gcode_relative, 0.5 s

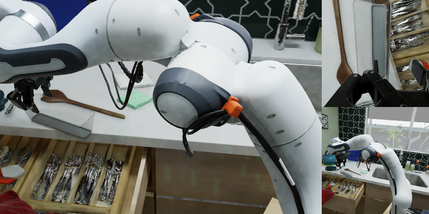R 714 23 373, 2 -26 -96, -11 96 -26, 56. Camera -19 553 1002, 44 -66 -61, -83 -56 0

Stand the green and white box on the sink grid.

G91 G1 X3.4 Y-14.8 Z-48.7 A0.1 B-0.3 C1.7 S38.0
